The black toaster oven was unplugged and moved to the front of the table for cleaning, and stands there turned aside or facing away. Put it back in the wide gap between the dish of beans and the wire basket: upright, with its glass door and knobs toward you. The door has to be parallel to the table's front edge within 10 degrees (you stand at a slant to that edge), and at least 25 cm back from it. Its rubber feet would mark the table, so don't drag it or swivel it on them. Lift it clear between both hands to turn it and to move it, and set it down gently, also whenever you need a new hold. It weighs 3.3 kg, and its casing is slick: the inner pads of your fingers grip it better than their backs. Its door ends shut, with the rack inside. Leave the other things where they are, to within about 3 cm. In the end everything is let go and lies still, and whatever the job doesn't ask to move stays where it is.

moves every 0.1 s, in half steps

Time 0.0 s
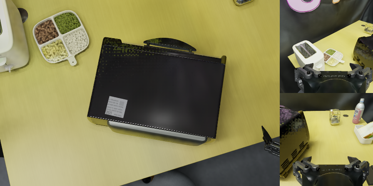C578 R597752286484558580598499521102e583710140 L398710297537556574590499456102e393679155

R492508502500498500500 L508510502
R484516505502494500500 L516518503
R484516507502494500500e526486498 L516518503e498464492
R486514505500492502500e534482498 L516516503e495450490
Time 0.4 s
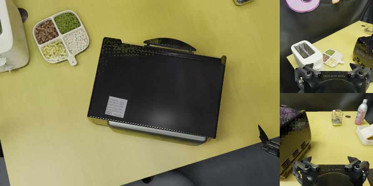C578 R595753287481557580597499524102e586709140 L400712297537556574590500456102e393676154

R486514501500490502500 L518524501
R490514501502490502500 L524524503
R488514501502490500500 L524524505500504500500e494472500
R490512501500490500500e528488504 L520520505e492468500
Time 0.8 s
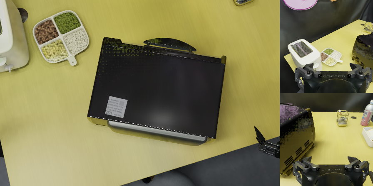C578 R592755287475556579595499531102e590707141 L404717298537556574589500455102e392671153

R490510501500490502500e530488504 L520524501500504500500
R492512500502490500500 L522522503502504500500
R490512501502490502500 L522522505502504502500
R490512501500488502500 L522520505504504502500
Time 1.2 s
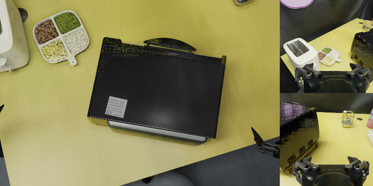C578 R590757287469554578593499538102e595706142 L408722299538555574588501453102e392670154

R492510502502490502500 L522520505504506500500
R492510502502490500500 L522522505e492498506
R494508500500492500500 L514516505502504500500
R494506502502492502500 L518516503502506502495
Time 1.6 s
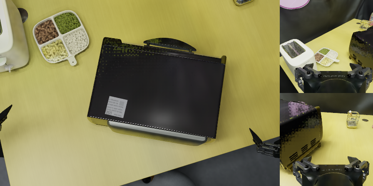C578 R589758288464554576590499543102e598706144 L411725299540554574587502451102e391670154

R492508502502490502500 L518522503502506502495
R492510502502490502500 L520522505504506500500
R492508504502490502500 L520522505504506500500
R492510502502490502500 L518522505504506502500
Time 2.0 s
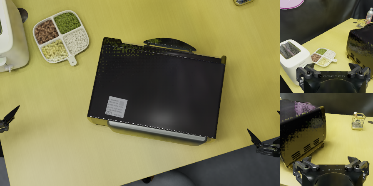C578 R587760288457551574586499550102e601707146 L415730300543552573585504447097e390671156

R492508502502490502500 L520522505504506502500
R494506502500492500500 L514516505502506500500
R494506502502492500500 L514516505504506500480
R492506502502490502500 L516518505506506502480
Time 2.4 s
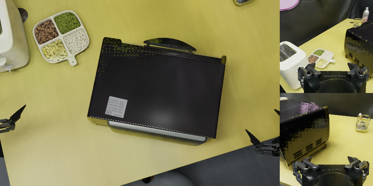C578 R586761288452550572583499556102e604707148 L419733301546550573582506443087e388672158

R492512502500490502500 L518522503504508502486
R492508504502490502500 L518522505504508500500
R492508502502488502500 L518524505506508500500
R492508502502490502500 L518524505506508502500
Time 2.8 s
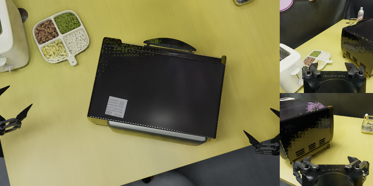C578 R584762289446549569578499562102e608708152 L423738301550548572579509439078e387673160

R496506502502492502500 L512516505502506502500
R492508502500492502500 L512516505504506500471
R494508504500490502500 L516520505506508500471
R490508503502490502500 L516524505504508502480
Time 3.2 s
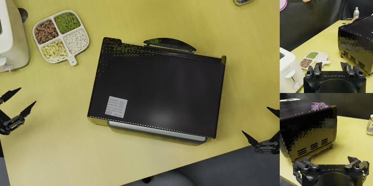C578 R582764289441547566574500567102e611708155 L426742302554546571575512435052e385675163

R494510502502490502500 L516522505506508502495
R490510501502488502500 L518522505506508500500
R494508504502490502500 L518524505504508500500
R494506502500494502500 L512516505504506502500
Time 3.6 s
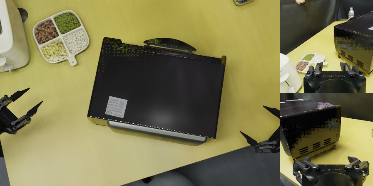C578 R581765289436545562569500572102e613709158 L430746303558543569571514431050e382676167

R494506502500492502500 L510516503504504502471
R492506502502490502500 L514520505506506500471
R494508504502490502500 L518522505506508500480
R492510502500490502500 L516524505506508502495
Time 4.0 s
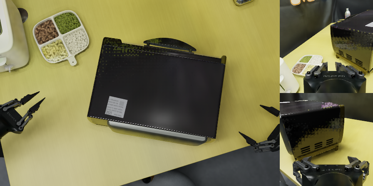C578 R579766290431544558564500577102e616710162 L434750303561541568568518429022e381678170

R492510504502490502500 L518522505506508502500
R492508504502490502500 L518522505506508500500
R494506502500492502500 L512516505504506500500
R494506502500492502500 L510518505502504500484
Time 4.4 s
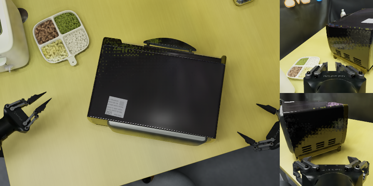C578 R578768290427542554559500581102e618712166 L437753304564538566564520426019e379680174

R492508502502490502500 L514520505504506500484
R492510502502490502500 L516524505506508502490
R492510504500490504500 L516524505506508502500
R492508504500490504500 L516522505506506500500
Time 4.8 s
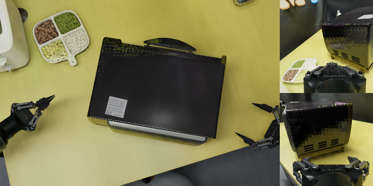C578 R576769290423540549554500584102e620713170 L441757305567536565561523424002e378683178

R494508504502490502500 L516524505504506500500e499522518
R494506502502492502500 L512518503502506500500
R494508502500492502500 L512516505504506500496
R492510502500490502500 L516520505504506502500
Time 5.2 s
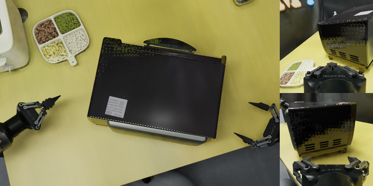C578 R574771290419539544547500588102e621715174 L444761305570534562557526422000e377687181

R492510504500490502500 L516524505504504502500
R492508504500490502500e522494529 L516522505504504500500
R492508504502490502500e524490531 L516522505504506500500
R494512504502490502500 L516522505504506500500
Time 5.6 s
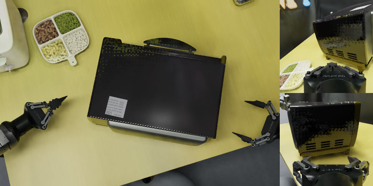C578 R572772291415537538541500591102e624714180 L448766306573532561554528420000e378691185

R494510502500492502500 L510518505
R494508504500492502500 L510518503502502500500
R492510504500492504500e518494531 L514520505504502500500e514532501
R492512506500490504500e522490535 L518522505504502500500e518538499
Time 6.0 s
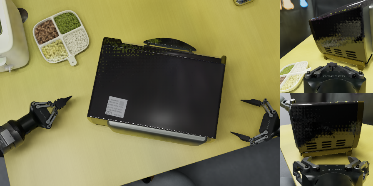C578 R571774292412534533535500594102e626715185 L451770307574531560552530420000e379696186

R494516502500490502500 L518522505
R492510504500490502500 L516522505502502500500
R490510505500492502500 L514520503502504500500
R492508506502492502500e516490531 L512518503
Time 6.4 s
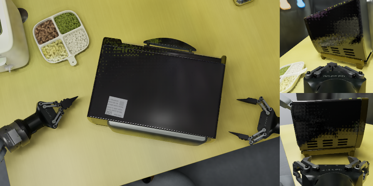C578 R569776292409533527528500596102e627716191 L455774307576530558550531419000e381701188

R492510502500492502500e520486531 L512516503e518528499
R498514502498494500500 L512516503e520528495
R496512504500494502500 L510512505
R494510504500494502500 L508512504
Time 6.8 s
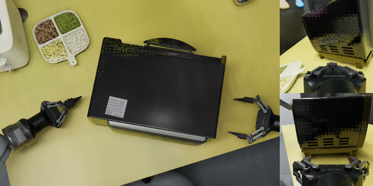C578 R568778292408532523524501597102e629716196 L457776308576530558550531419000e384705187

R494508504e516488525 L508512502502500498500
R494508504500496502500e520480525 L506512502
R498510500500494500500 L506510504
R498508502 L506508504
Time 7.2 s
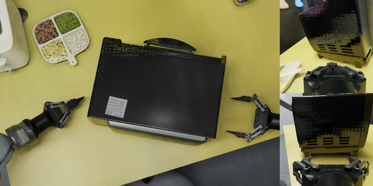C578 R567779293407531520521501598102e631714201 L459778308576529558550531419000e385707188

R498506502500496500500 L506508504
R496506500e509492519 L504508502
R496508504e511488521 L504508502
R500510502500498500500 L504508502e514516495
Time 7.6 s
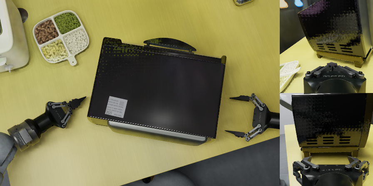C578 R566780293406530518519500598102e632713203 L460780308576529558550531419000e386709188

R500510504 L506508502e516518495
R498508506500498500500 L504506504
R498510506e505496520 L504506504
R498508506e505494522 L506508502
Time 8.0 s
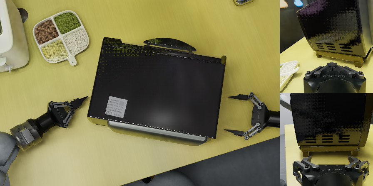C578 R566782295406530517518500598102e631714206 L461781309576529558550532419000e388711188

R502510504500498500500 L506510502
R500506504 L504506502
R500504504
Re504494508
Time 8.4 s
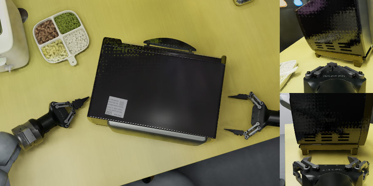C578 R566783295406529517518500598102e631714207 L462782309576529558550531419000e389712188

Re506492506
hold
hold
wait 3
R488504501 L508504505
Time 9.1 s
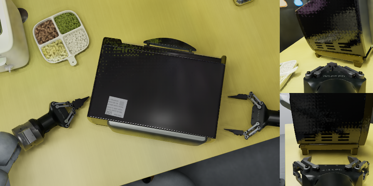C578 R566783295406530516517500598102e632713208 L462782309576529558550531419000e389712188

R478508503 L517508513
R478506501 L515506511
R476506499 L515508509
R474510502 L517514511
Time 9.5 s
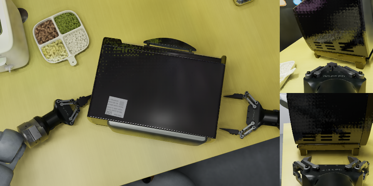C578 R562785296406530517518500598102e631714208 L466784311576529558550532419000e391715190

R470514500 L521514513
R474512502e497504512 L517514511
R476506503e501500512 L517508511
R478502501 L515504511
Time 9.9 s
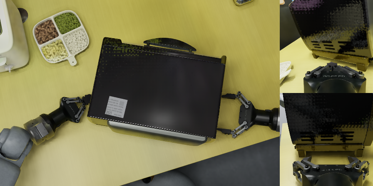C578 R557787296406530517518500598102e630716210 L469786314576529558550531419000e393719192

R478500501 L515500513
R478498501 L515500511
R478498501 L513500509
R482500501 L510500507
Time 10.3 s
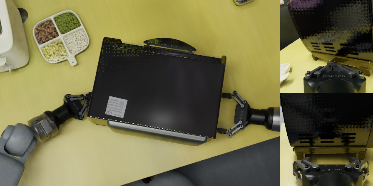C578 R554787297406530517518500598102e630716210 L472786316576529558550531419000e395720193

R482500501 L510500507
R484498501 L508500507
R484498501 L508500507
R486500501 L508500505
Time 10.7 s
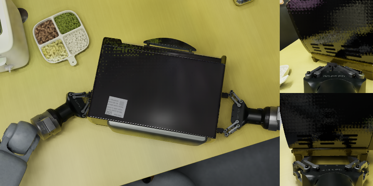C578 R551787297406530517518500598102e629717210 L474786317576529558550531419000e396722194

R486500501 L508500505
R490498501 L504498504
R490498501 L504498504
R488498501 L506498506e510508499
